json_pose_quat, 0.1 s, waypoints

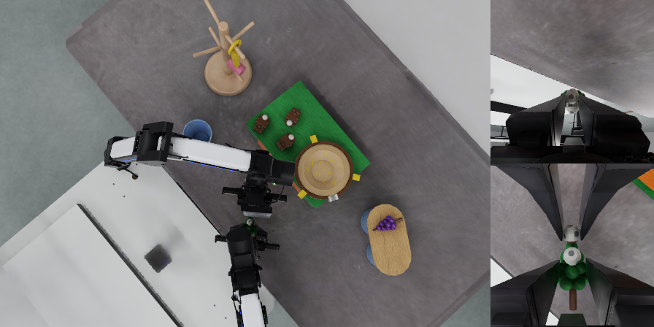R 158 -107 78, 38 32 -87, 65 -76 0, 32. L 188 -80 91, -49 -41 -77, 66 -75 -1, 16. Camera 176 -70 1286, 7 9 -99, 75 -66 0
{"right": {"position": [0.158, -0.107, 0.078], "rotation": [0.088, -0.907, -0.334, -0.241], "gripper": 0.032}, "left": {"position": [0.188, -0.080, 0.091], "rotation": [0.113, 0.880, 0.332, -0.321], "gripper": 0.016}}

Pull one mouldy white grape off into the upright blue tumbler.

{"right": {"position": [0.159, -0.108, 0.078], "rotation": [0.086, -0.909, -0.327, -0.242], "gripper": 0.028}, "left": {"position": [0.196, -0.073, 0.100], "rotation": [0.107, 0.882, 0.328, -0.320], "gripper": 0.011}}
